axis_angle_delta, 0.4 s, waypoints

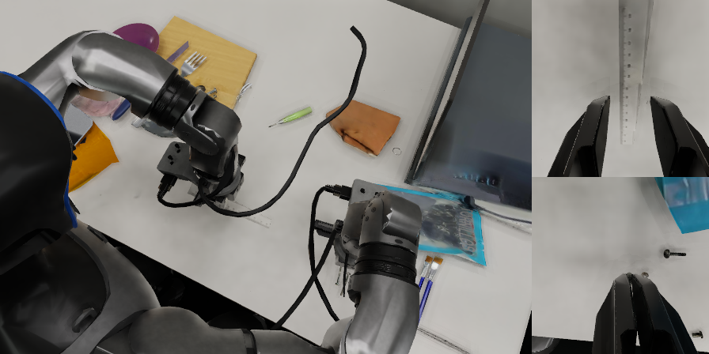R 248 -214 43, -1 2 -100, 34 -94 -2, 3. L 213 -9 41, -2 1 -100, 98 22 -2, 29. Camera 68 -202 756, 28 21 -94, 60 -80 0

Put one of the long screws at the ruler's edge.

right position: -0.7 2.0 1.0; rotation: -0.07 -0.03 1.00 16.5; gripper: 0.0
left position: 1.3 1.7 0.9; rotation: -0.05 -0.05 1.00 8.4; gripper: 3.2
